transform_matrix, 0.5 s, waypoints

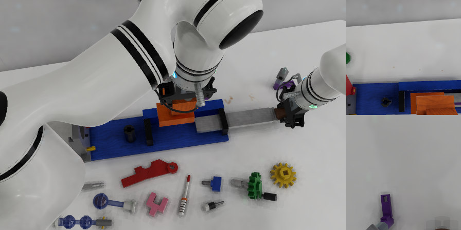R 459 -243 38, 26 0 -97, -97 0 -26, 26. L 425 -12 219, 25 0 -97, 1 -100 0, 44. Camera 110 55 785, 45 -7 -89, -15 -99 0
right matrix: 0.000 -0.967 0.256 0.459 -1.000 -0.001 -0.001 -0.243 0.001 -0.256 -0.967 0.038; gripper: 0.026
left matrix: 0.968 0.008 0.250 0.425 0.007 -1.000 0.004 -0.012 0.251 -0.002 -0.968 0.219; gripper: 0.044

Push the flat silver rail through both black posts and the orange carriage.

right matrix: 0.003 -0.966 0.257 0.459 -1.000 -0.003 0.000 -0.228 0.001 -0.257 -0.966 0.038; gripper: 0.000
left matrix: 0.968 0.007 0.250 0.425 0.006 -1.000 0.003 -0.012 0.250 -0.001 -0.968 0.219; gripper: 0.000
